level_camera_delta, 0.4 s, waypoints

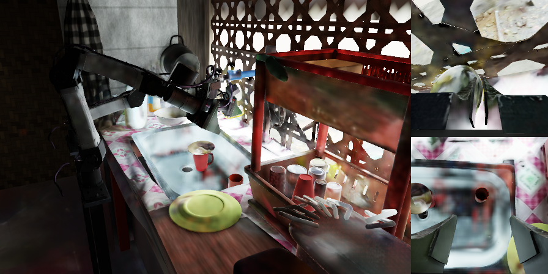R 19 365 1022, 77 51 38, 43 0 -90, 87. L 163 455 1482, 91 11 41, 36 32 -88, 9. Camera 550, 0 37 93, 100 0 0

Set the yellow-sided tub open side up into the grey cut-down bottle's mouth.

R500500500500500500500 L494465500501500496491
